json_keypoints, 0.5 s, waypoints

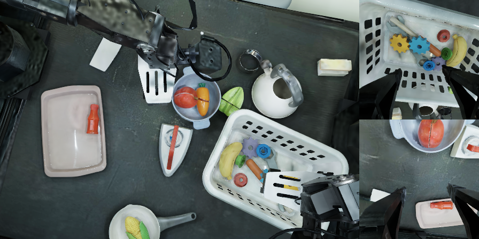R 0 -68 147, -1 0 -100, 97 26 -1, 60. L 150 238 146, 0 0 -100, 6 -100 0, 59. Camera 171 14 753, -16 -3 -99, -23 97 1
{"right": {"points": [0.8, -68.3, 267.2, -38.7, -78.4, 147.5, 38.3, -57.7, 146.9]}, "left": {"points": [149.8, 238.7, 266.2, 152.6, 198.7, 146.4, 148.0, 277.9, 146.1]}}

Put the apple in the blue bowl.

{"done": true}
